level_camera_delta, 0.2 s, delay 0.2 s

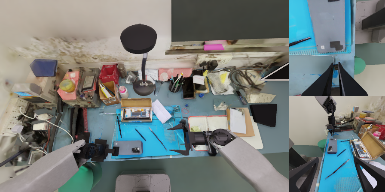R 112 593 35, -95 31 -2, -2 0 100, 89. L -234 727 -14, 15 99 -1, -4 0 -100, 13. Base. Head 0 63. Camera 774, -2 91 41, 100 3 0

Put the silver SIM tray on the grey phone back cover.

R500500500500500500501 L550489506500499500487
